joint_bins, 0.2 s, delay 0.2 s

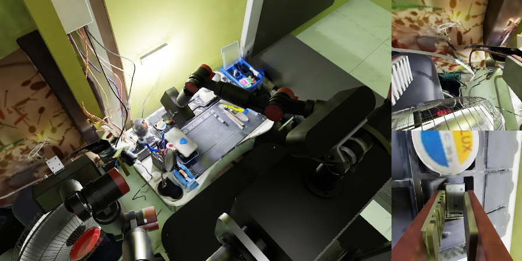R joints 160 -112 -82 -15 -13 64 -72, 594 -47 25, 34 16 -93, 94 -1 34, 13. L joints -131 -102 110 -141 23 137 -1, 458 380 346, 74 3 -67, 2 -100 -3, 70. Camera -14 318 1073, 40 -34 -85, -64 -77 0

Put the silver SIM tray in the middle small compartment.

127 128 128 127 128 128 127 34 128 128 128 128 128 128 128 255
